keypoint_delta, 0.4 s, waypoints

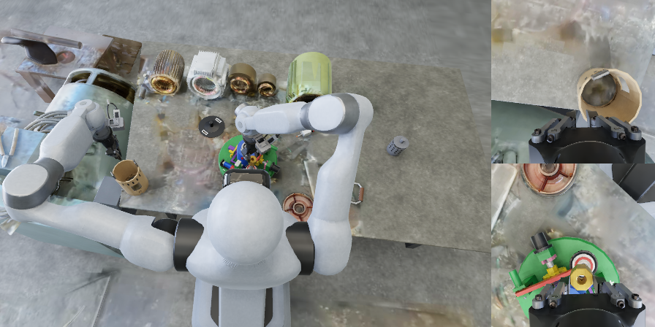R 41 1093 591, 4 100 3, -81 5 -59, 34. L -514 1109 607, 0 100 0, 21 0 -98, 16. Camera 1291, 1 89 46, 100 -1 0

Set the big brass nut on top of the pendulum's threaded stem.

R498504498471501478527498518 L500501499498499505500499496
